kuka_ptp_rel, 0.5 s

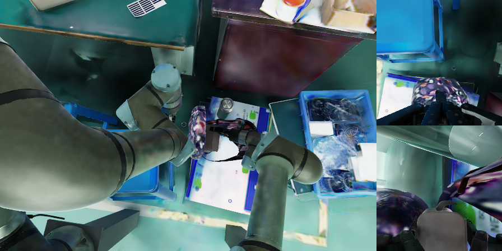R joints 71 34 51 -169 -33 166, 558 -111 172, 21 81 -54, 0 -55 -83, 66. L joints 52 -50 118 -158 -91 47, 486 92 649, 0 0 -100, 99 11 0, 1. Camera 230 1 1530, 24 3 -97, 14 -99 1

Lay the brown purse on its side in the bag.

R: PTP_REL {A1 -1.45, A2 -4.48, A3 6.60, A4 0.11, A5 -0.18, A6 -2.51}
R: GRIP(25.6)
L: GRIP(0.0)
